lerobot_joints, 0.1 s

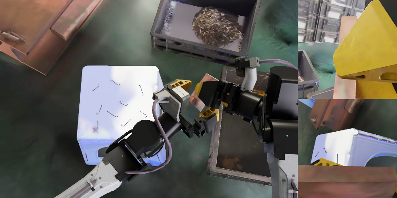R joints -3 71 83 -54 -49 25, 301 -116 355, 52 74 -44, 20 -60 -77, 72. L joints -49 74 52 24 -1 -17, 288 -97 348, 67 -74 4, -72 -63 29, 86. Camera 9 5 1102, 34 3 -94, 1 -100 -3
{"right_j1.pos": -2.6, "right_j2.pos": 70.5, "right_j3.pos": 82.5, "right_j4.pos": -54.2, "right_j5.pos": -49.0, "right_j6.pos": 24.9, "right_grip.pos": 77, "left_j1.pos": -49.0, "left_j2.pos": 73.6, "left_j3.pos": 51.7, "left_j4.pos": 24.0, "left_j5.pos": -0.9, "left_j6.pos": -17.2, "left_grip.pos": 91}

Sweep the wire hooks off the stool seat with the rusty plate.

{"right_j1.pos": -2.5, "right_j2.pos": 69.5, "right_j3.pos": 84.5, "right_j4.pos": -54.0, "right_j5.pos": -51.1, "right_j6.pos": 25.3, "right_grip.pos": 33, "left_j1.pos": -48.9, "left_j2.pos": 73.9, "left_j3.pos": 52.0, "left_j4.pos": 23.8, "left_j5.pos": -0.7, "left_j6.pos": -17.4, "left_grip.pos": 90}
